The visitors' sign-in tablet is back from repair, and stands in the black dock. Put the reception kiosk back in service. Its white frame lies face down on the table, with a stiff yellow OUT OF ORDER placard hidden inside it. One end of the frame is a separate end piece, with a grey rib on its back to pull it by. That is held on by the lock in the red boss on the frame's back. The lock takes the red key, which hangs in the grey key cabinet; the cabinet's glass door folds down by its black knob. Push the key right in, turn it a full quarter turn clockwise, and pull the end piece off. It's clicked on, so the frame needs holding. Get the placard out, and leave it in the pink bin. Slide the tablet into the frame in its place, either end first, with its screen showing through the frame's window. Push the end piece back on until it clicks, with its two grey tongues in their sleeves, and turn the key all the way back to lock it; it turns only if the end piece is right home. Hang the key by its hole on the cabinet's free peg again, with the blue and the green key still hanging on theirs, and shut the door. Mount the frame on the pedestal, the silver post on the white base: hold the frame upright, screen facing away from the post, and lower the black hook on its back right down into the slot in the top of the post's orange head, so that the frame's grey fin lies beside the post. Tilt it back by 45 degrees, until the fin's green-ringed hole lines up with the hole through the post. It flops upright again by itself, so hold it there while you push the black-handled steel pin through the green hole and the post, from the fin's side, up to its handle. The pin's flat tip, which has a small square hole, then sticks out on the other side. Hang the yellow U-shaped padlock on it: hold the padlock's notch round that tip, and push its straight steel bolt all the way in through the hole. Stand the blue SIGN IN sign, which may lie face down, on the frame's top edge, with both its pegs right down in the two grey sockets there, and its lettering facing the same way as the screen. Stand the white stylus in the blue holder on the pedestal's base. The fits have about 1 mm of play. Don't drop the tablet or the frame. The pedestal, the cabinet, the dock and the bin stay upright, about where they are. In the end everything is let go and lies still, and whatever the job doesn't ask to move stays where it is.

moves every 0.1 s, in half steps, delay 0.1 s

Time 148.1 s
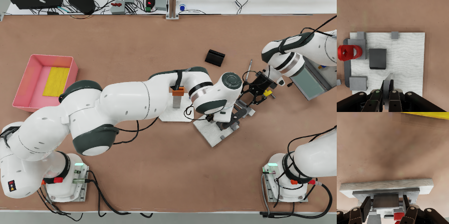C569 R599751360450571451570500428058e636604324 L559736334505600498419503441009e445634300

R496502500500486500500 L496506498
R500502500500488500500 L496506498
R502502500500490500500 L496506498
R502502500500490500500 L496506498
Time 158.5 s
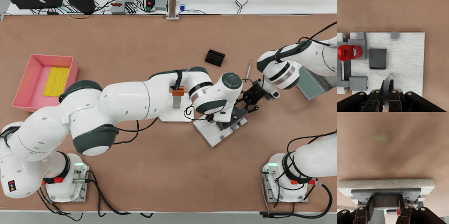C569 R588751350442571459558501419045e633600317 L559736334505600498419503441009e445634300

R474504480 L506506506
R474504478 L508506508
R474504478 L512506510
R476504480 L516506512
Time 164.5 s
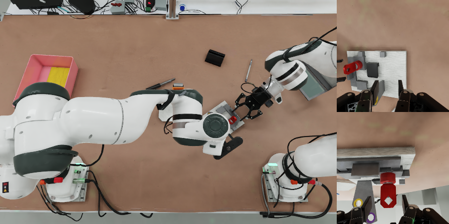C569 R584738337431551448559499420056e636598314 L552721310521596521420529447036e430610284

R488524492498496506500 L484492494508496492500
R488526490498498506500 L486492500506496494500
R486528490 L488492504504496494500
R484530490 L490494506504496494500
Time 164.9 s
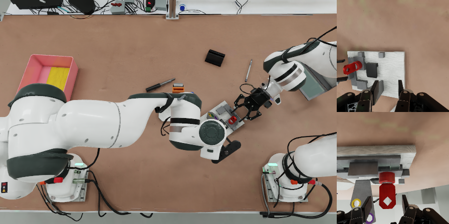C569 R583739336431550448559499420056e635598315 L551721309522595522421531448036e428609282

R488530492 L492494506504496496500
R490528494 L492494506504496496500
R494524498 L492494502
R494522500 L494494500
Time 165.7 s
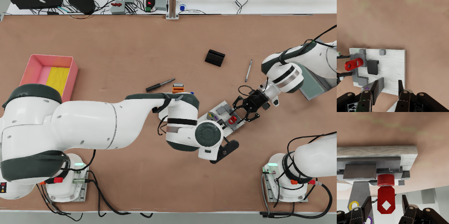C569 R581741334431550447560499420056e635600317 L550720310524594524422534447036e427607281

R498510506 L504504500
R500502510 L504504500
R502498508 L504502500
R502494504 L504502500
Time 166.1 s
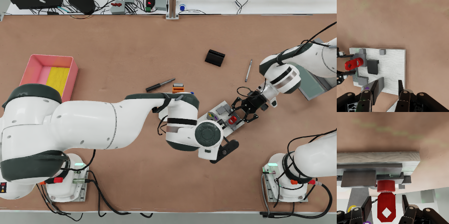C569 R581743335430549447560500420056e635601320 L550720310524594524422534447036e427607281

R500492500 L504502500
R500492496 L504502500
R500492496 L504502500
R500494496 L504502500
R502494496 L504502500
R502494496 L504502500
R502494496 L504502500
R502494496 L504502500
R502494496 L504502500
R502494498 L504502500
R502496498 L504502500
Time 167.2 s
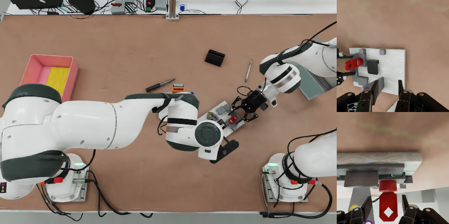C569 R581743335430548447560500420056e635601320 L550720310524594524422534447036e427607281

R502496498 L504502500
R502496498 L504502500
R502498496 L504502500
R502498496
R502500496
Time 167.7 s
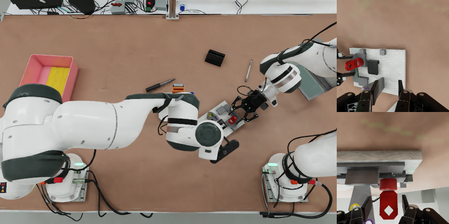C569 R581742335430548447560500420056e635601319 L550720310524594524422534447036e427608281

hold
hold
hold
hold
R502502502500500498460
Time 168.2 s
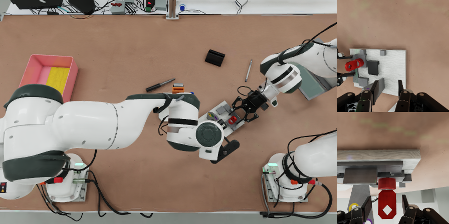C569 R581742334430548447560500420056e635601319 L550720310524594524422534447036e427608281

R502502502500500498460
R502502502500498498460
R502502502500498498461
R502502502500498498470
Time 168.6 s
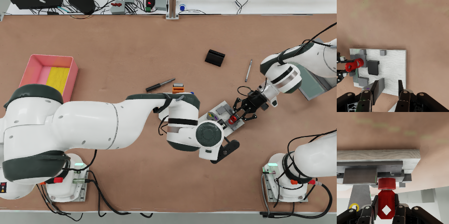C569 R581742334430548447560500420030e635601319 L550720310524594524422534447036e427608281

R502502502500498498470
R502502502502498498470
hold
hold
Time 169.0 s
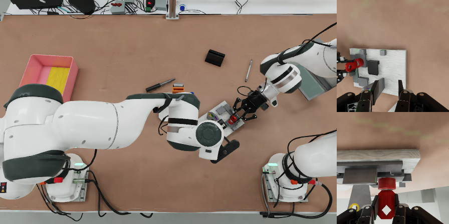C569 R581742334430549447560500420030e635601319 L550720310524594524422534447036e427608282

hold
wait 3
R500508500500494502490
R500514500500486502490
R500516500500486504490
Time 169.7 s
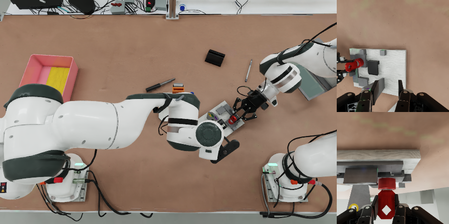C569 R581742334432550446562500422030e635601318 L550720310524594524422534447036e427608282

R500516500498478504490
R500516500496472504490
R498516500496468504490
R496516500494466504490
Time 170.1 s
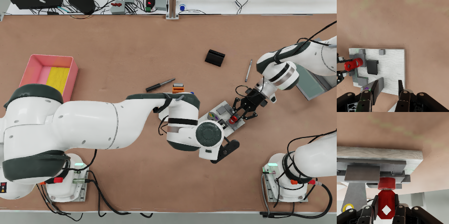C569 R582742334439552440570501429030e634601319 L550720310524594524422534447036e427608282

R494516498492464504490
R492516498492464504490
R492516498492462504490
R492516498492462504490
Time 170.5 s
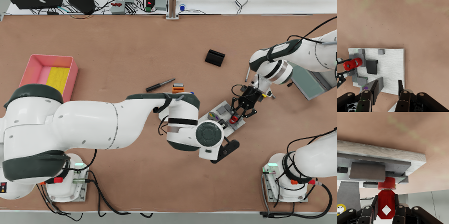C569 R583742334453552429583501445030e631603322 L550720310524594524422534447036e427608282

R492516498492464504490
R492516498492464504490
R492516498490464504490
R492516500490464504490
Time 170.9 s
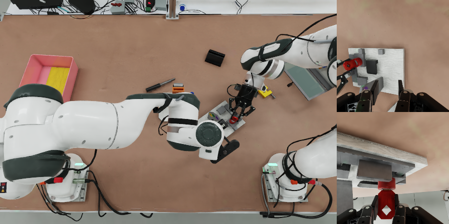C569 R583742334467553422592500461030e628606325 L550720310524594524422533447036e427608282

R492516500490464504490
R492516500490464504490
R492516500490462504490
R492516500492462504490
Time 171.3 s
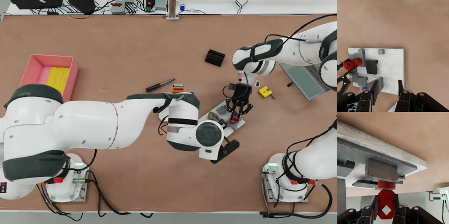C569 R583742334483553417598499479030e625608327 L550720310524594524422533447036e427608282

R492516498490462504490
R492516498490464504490
R492516498490464506490
R492516498490462506490
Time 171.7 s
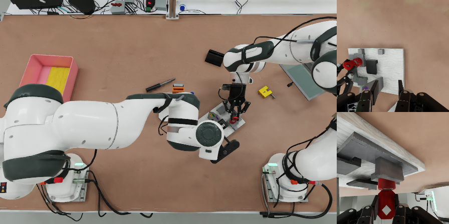C569 R583742334499553415600497498030e621611329 L550720310524594524422533447036e427608282

R492516498490462506490
R492516498490462508490
R492516498488462508490
R492516498488462508490
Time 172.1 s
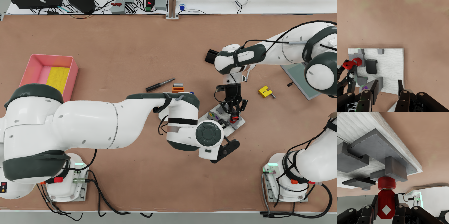C569 R584742334516553417599496516030e617613330 L550720310524594524422533447036e427608282

R492518498488460508490
R492518496486460508490
R492518496486460506490
R490518496486460506490
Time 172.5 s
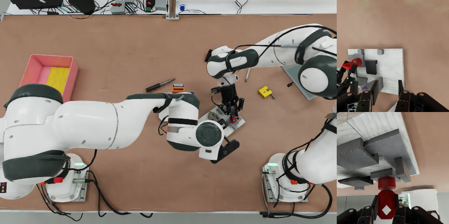C569 R584742334532553421594495534030e613615330 L550720310524594524422533447036e427608282

R490518496486462506490
R490518496486462506490
R490518496486462506490
R490518494486462506490
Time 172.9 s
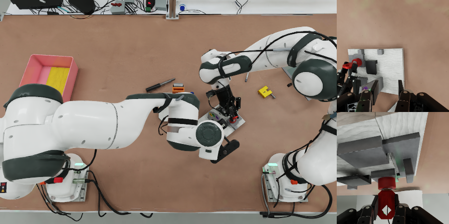C569 R585742334546552428586494551030e609616329 L550720310524594524422533447036e427608281

R490518494486462506490
R490518492484462504490
R490518490484472504490
R490518490484482504490
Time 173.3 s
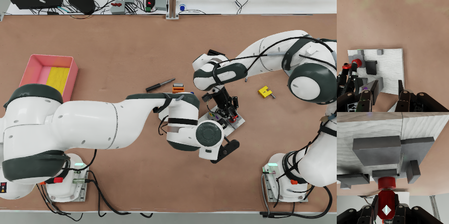C569 R585742335559552438575494566030e606617328 L550720310524594524422533447036e427608281

R490518488484492504490
R490518488484496504490
R492518488484498504490
R492518488484498504490
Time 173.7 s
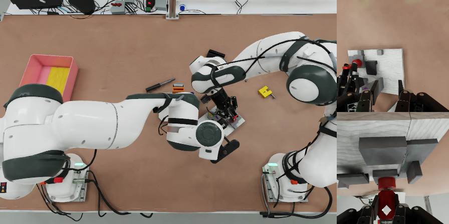C569 R585742335560552439573494568030e604617327 L550720310524594524422533447036e427608281

R490518488486498504490
R490516486488500504490
R492516486492500504490
R492516486
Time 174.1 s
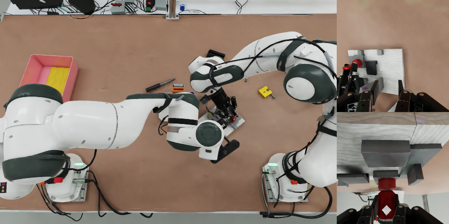C569 R585742335561549438572498569030e604619329 L550720310524594524422533447036e427608281

R492516486
R492516486
R492516486
R498508492
R504498500496504504490
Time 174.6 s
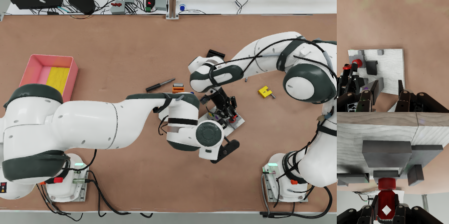C569 R584742335561549438572499570030e604620329 L550720310524594524422533447036e427608281

R506490500496504504490
R506482500496506502490
R504472498498506502490
R504464498498506502490
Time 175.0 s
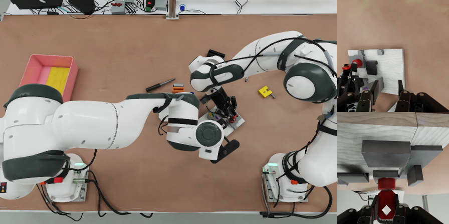C569 R585742336560549437572500569030e605620330 L550720310524594524422533447036e427608281

R504456496498506500490
R504450496498506500490
R506426494498508502490
R506404494500508502490
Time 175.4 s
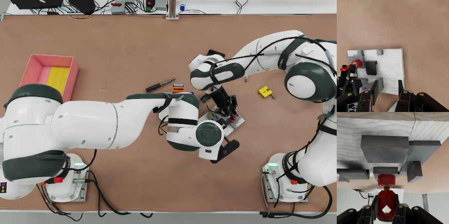C569 R585740336560548436572500569030e605619330 L550720310524594524422533447036e427608281

R532396504500498504490
R558396510500490504490
R582416516502480506490
R604436518502472504490
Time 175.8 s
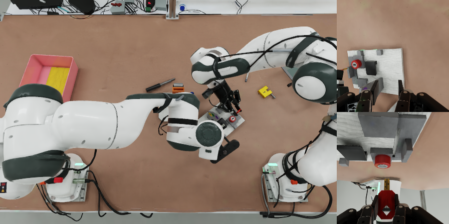C569 R588728340562548438570502572030e608614326 L550720310524594524422533447036e427608281

R614450516502468502490
R590464504502476502490
R588468506504474502490
R592470512504472504490
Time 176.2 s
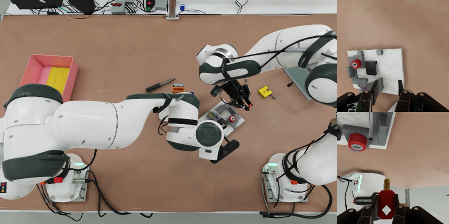C569 R600724344570548447559503580030e612608321 L550720310524594524422533447036e427608281

R604468520504466506490
R584470510504476506490
R588468510504474506490
R592466512506472506490
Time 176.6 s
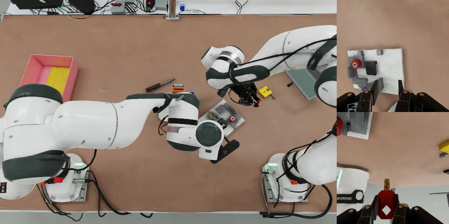C569 R610721348576549457548503588030e615604317 L550720310524594524422533447036e427608281

R604464518504466506490
R584470508504476506490
R588468508504476506490
R594466512504472506490
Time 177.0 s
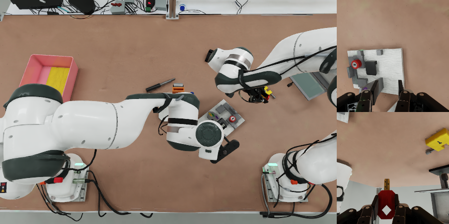C569 R621719353581550468535503594030e619600311 L550720310524594524422533447036e427608281

R606466518504468506490
R588470506504476506490
R590468504504474506490
R594468508504472506490
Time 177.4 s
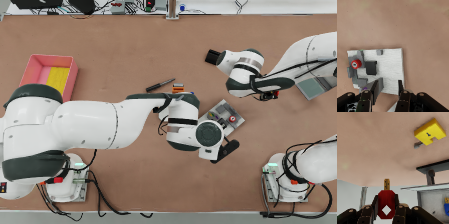C569 R630717357583551479523503597030e623596306 L550720310524594524422533447036e427608281

R604466514504466506490
R586470504502476506490
R588470502502474506490
R590468506502472506490
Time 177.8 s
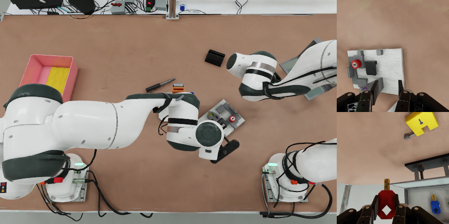C569 R642714362585552492508503600030e627593297 L550720310524594524422533447036e427608281

R600468512504466506490
R582474500502476506490
R586472498502476508490
R586470502502472508490
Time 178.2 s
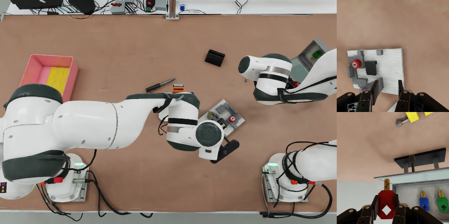C569 R653711367585552504494503600030e632590289 L550720310524594524422533447036e427608281

R588472506502470508490
R596470504502468508490
R598470502502468508490
R582474494502472508490
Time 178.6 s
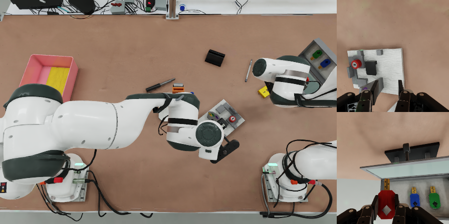C569 R666708373583553517478503597030e636589280 L550720310524594524422533447036e427608281

R572476490502476508490
R562478490502476508490
R558480494502476508490
R560482494502476508490
